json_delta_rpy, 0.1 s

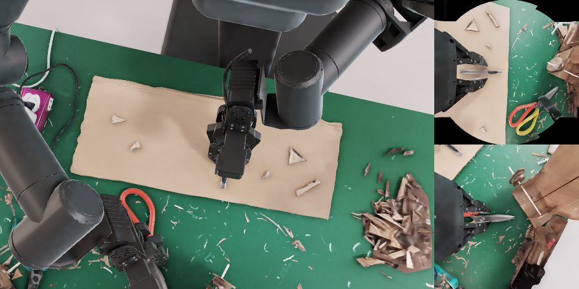R 434 -86 18, 23 20 -95, 64 -77 0, 26. L 191 19 22, 34 -2 -94, 7 -100 4, 36. Camera 349 33 983, -19 -4 -98, -23 97 0

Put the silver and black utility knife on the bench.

{"right": {"grip": 0.00}, "left": {"position": {"x": 0.3, "y": 0.4, "z": -1.2}, "grip": 0.33}}
